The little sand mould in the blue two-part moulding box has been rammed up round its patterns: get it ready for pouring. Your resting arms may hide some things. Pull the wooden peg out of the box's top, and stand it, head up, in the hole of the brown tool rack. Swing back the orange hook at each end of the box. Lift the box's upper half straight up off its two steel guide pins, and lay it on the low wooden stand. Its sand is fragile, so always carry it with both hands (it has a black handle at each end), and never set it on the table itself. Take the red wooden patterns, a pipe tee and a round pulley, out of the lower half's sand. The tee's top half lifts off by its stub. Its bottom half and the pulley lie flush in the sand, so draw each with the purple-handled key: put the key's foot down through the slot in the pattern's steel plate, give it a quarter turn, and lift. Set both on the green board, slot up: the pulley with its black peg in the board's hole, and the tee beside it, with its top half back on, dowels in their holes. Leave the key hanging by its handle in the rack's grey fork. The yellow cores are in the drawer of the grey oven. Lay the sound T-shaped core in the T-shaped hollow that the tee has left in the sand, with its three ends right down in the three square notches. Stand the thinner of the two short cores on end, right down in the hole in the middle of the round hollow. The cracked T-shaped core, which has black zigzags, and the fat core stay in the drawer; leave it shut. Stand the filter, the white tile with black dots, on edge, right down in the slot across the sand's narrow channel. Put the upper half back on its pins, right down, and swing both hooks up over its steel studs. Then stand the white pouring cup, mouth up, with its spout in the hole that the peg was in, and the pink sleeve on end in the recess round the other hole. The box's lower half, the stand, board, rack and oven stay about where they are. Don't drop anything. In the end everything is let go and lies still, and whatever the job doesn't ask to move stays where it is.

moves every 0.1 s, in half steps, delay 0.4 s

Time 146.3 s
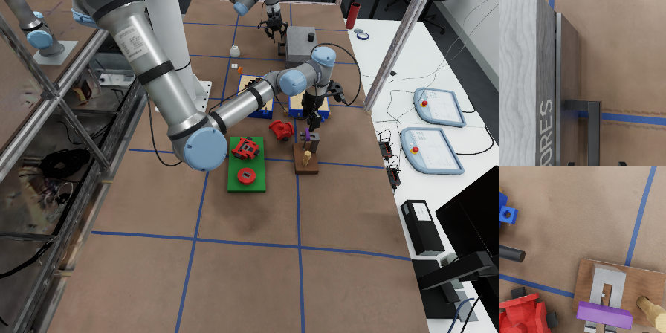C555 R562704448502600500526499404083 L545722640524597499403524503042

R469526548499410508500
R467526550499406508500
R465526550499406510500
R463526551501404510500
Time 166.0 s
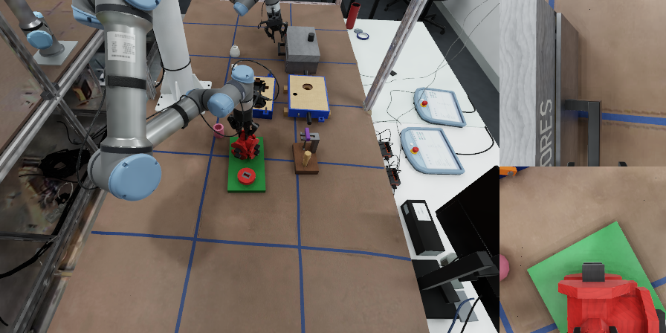C555 R496719442501600500590499455029 L545722640524597499403524503042

R500510500
R500510500
R500510500
R500508500
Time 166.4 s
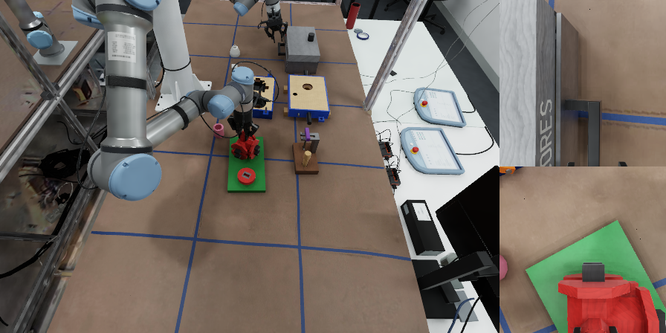C555 R496720442501600500590499455029 L545722640524597499403524503042

R502508500
R502508500
R502508500
R500508500
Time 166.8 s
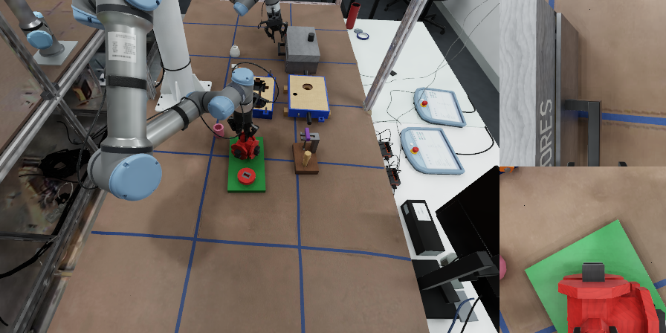C555 R496721442501600500590499455029 L545722640524597499403524503042

R500508500
R500508500
R500508500
R500508500
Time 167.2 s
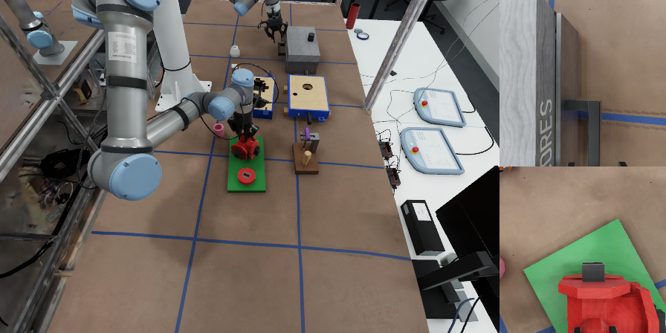C555 R496722442500600500589499455029 L545722640524597499403524503042

R500506500
R500506500
R502504500
hold
